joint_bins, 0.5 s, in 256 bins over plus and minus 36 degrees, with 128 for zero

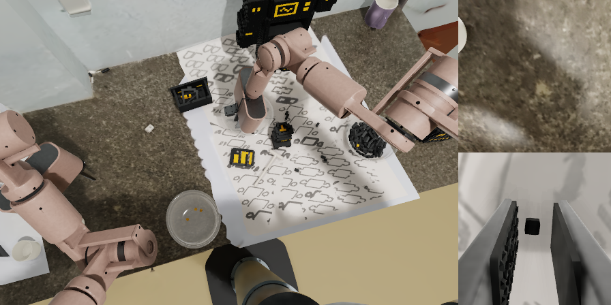R joints -18 109 46 -2 47 71 -66, 548 -54 18, 2 16 -99, 100 -9 1, 16. L joints -128 -107 85 -103 25 138 -29, 424 407 122, 0 -2 -100, 66 -75 1, 82. Camera 214 64 833, 29 -7 -96, -25 -97 0

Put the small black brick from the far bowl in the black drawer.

124 126 141 122 113 129 129 23 128 128 128 128 128 128 128 254
